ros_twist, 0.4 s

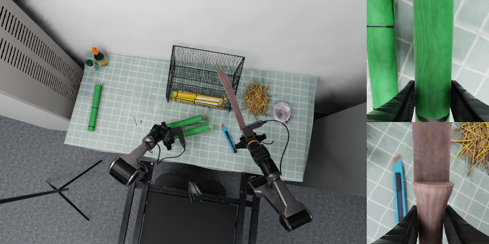R 220 -211 168, 43 4 -90, 43 -89 16, 26. L 187 164 56, 5 -13 -99, -94 -35 0, 34. Camera 40 73 1308, 19 2 -98, 11 -99 0

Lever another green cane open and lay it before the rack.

right_twist: {linear: {x: -0.001, y: 0.001, z: 0.001}, angular: {x: 0.00, y: -0.01, z: 0.00}}
right_gripper: {position: 0.000}
left_twist: {linear: {x: 0.000, y: -0.002, z: -0.075}, angular: {x: 0.00, y: 0.01, z: 0.00}}
left_gripper: {position: 0.000}
